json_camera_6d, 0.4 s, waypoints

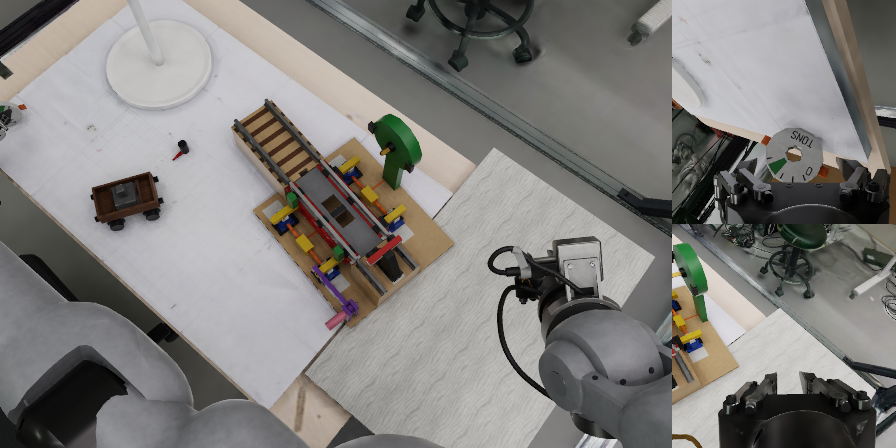R 273 42 813, 13 -27 95, 98 -14 -17, 24. L -630 -184 1117, -1 -63 78, -82 46 36, 87. Camera 1016, 0 -37 -93
{"right": {"position": [0.273, 0.042, 0.813], "rotation": [-0.176, -0.953, -0.249, 0.976, -0.135, -0.171], "gripper": 0.024}, "left": {"position": [-0.630, -0.184, 1.117], "rotation": [0.578, 0.630, 0.518, -0.816, 0.455, 0.356], "gripper": 0.087}}

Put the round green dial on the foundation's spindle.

{"right": {"position": [0.272, 0.042, 0.813], "rotation": [-0.174, -0.953, -0.250, 0.976, -0.134, -0.171], "gripper": 0.025}, "left": {"position": [-0.629, -0.194, 1.127], "rotation": [0.583, 0.620, 0.525, -0.812, 0.460, 0.359], "gripper": 0.088}}
